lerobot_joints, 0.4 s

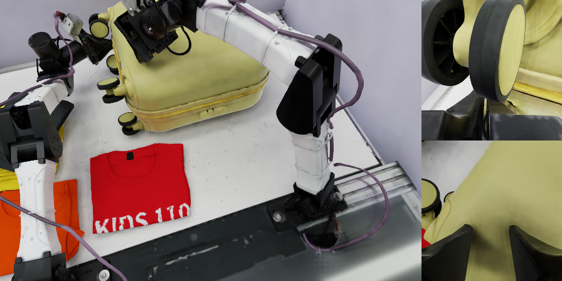R joints 34 112 118 -49 -1 1, 418 -16 253, 59 42 -69, 56 -83 -2, 43. L joints -7 165 136 36 60 -6, 658 84 108, 40 -91 6, -91 -41 0, 5. Camera -117 -8 719, 47 -15 -87, -31 -95 -1
{"right_j1.pos": 34.1, "right_j2.pos": 112.1, "right_j3.pos": 117.7, "right_j4.pos": -49.5, "right_j5.pos": -0.8, "right_j6.pos": 0.9, "right_grip.pos": 47, "left_j1.pos": -6.7, "left_j2.pos": 164.8, "left_j3.pos": 135.9, "left_j4.pos": 35.7, "left_j5.pos": 59.6, "left_j6.pos": -6.2, "left_grip.pos": 6}

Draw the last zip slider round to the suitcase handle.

{"right_j1.pos": 34.9, "right_j2.pos": 113.1, "right_j3.pos": 117.9, "right_j4.pos": -51.0, "right_j5.pos": 2.2, "right_j6.pos": 2.6, "right_grip.pos": 47, "left_j1.pos": -5.4, "left_j2.pos": 152.3, "left_j3.pos": 110.0, "left_j4.pos": 49.9, "left_j5.pos": 72.9, "left_j6.pos": -8.0, "left_grip.pos": 0}
